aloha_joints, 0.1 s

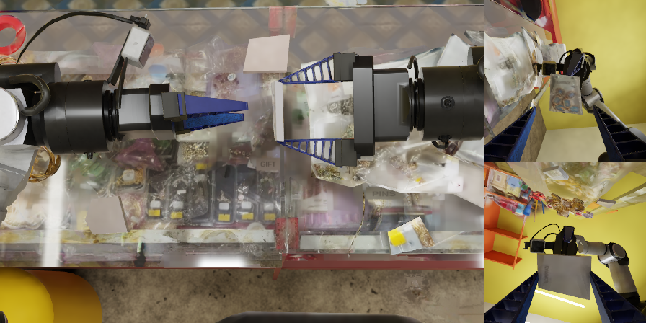R joints -41 -53 37 -86 -143 58 -18, 387 -21 189, 4 98 -21, -95 -2 -31, 71. L joints -28 39 -11 -88 123 69 89, 388 37 192, 11 -99 -8, -15 -9 98, 80. Camera 154 4 893, 24 4 -97, 0 -100 -4
[-0.480, 0.684, -0.198, -1.542, 2.144, 1.202, 1.550, 0.77, -0.724, -0.925, 0.642, -1.508, -2.492, 1.008, -0.312, 0.68]

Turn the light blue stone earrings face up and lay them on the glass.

[-0.472, 0.662, -0.195, -1.531, 2.154, 1.206, 1.574, 0.77, -0.718, -0.904, 0.634, -1.488, -2.507, 1.013, -0.323, 0.53]
